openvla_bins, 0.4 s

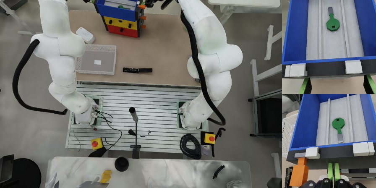R 11 -547 998, -77 14 62, 21 -87 46, 1. L -274 -603 1018, 64 29 71, -21 96 -21, 82. Camera 1164, 0 -22 -98

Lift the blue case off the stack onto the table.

143 139 126 129 128 125 1 143 143 125 127 126 122 255
